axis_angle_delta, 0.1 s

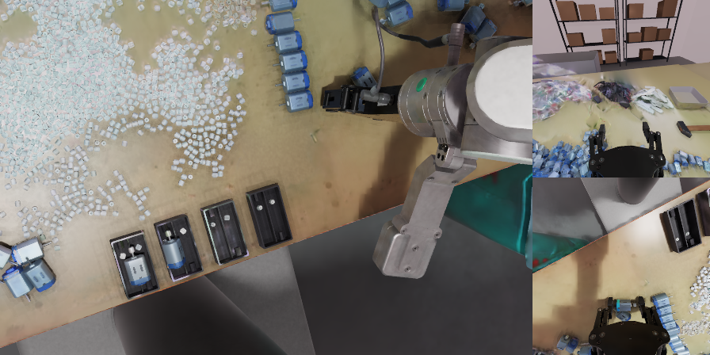R 267 -210 19, -1 -1 -100, 43 90 -1, 46. L 570 232 254, 96 -13 -26, -14 -99 -1, 70. Camera 346 94 694, -16 -26 -95, -27 -91 30

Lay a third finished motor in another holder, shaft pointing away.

right position: 0.0 0.0 -0.3; rotation: -0.08 -0.99 -0.14 0.2; gripper: 3.0
